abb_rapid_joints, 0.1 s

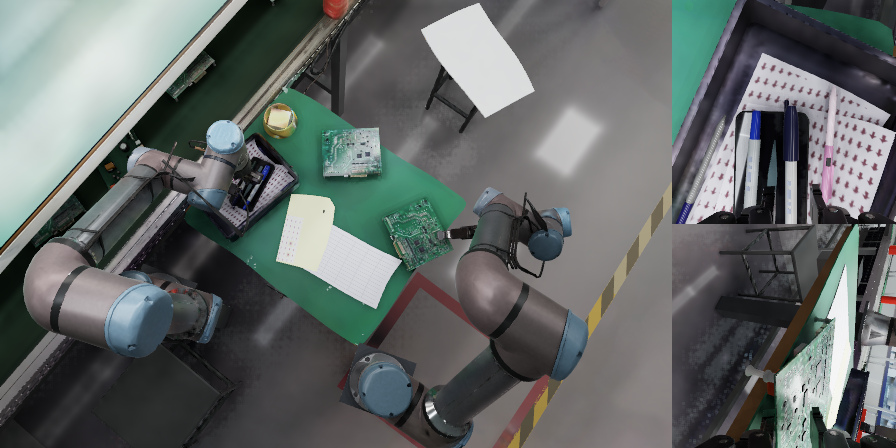R joints -104 -124 -104 -92 138 -69, 430 -356 31, -32 84 -43, -33 33 88, 28. L joints -87 -87 -132 -51 93 9, 386 211 74, 0 4 -100, 9 99 4, 28. Camera 65 -165 1467, 20 7 -98, 34 -94 1
T_ROB_R: MoveAbsJ [-103.8,-124.3,-104.1,-91.9,137.7,-68.7], vmax, fine, tool0;
T_ROB_R: g_MoveTo 27.6;
T_ROB_L: MoveAbsJ [-87.2,-87.3,-132.4,-50.7,92.6,8.6], vmax, fine, tool0;
T_ROB_L: g_MoveTo 27.9;

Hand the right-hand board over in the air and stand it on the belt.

T_ROB_R: MoveAbsJ [-103.5,-124.0,-104.6,-91.5,137.8,-68.5], vmax, fine, tool0;
T_ROB_R: g_MoveTo 26.9;
